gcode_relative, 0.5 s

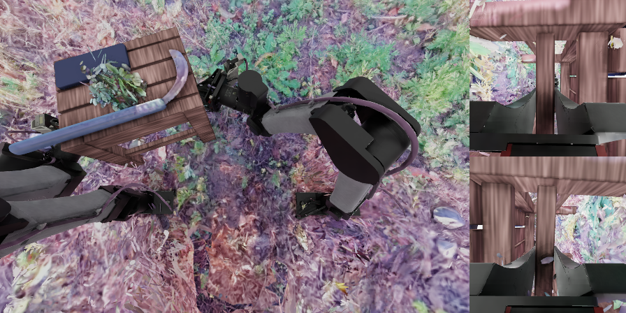R 323 139 126, 39 92 -3, 0 -3 -100, 28. L 242 381 127, 93 -37 -6, 6 -2 100, 27. Camera 58 0 547, 18 1 -98, 1 -100 -1

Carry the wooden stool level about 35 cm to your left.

T1 G91 G1 X-1.5 Y0.3 Z1.7 A0.3 B-0.4 C0.4 S0.0
T2 G91 G1 X-0.6 Y2.3 Z1.7 A0.4 B-0.3 C0.3 S0.0
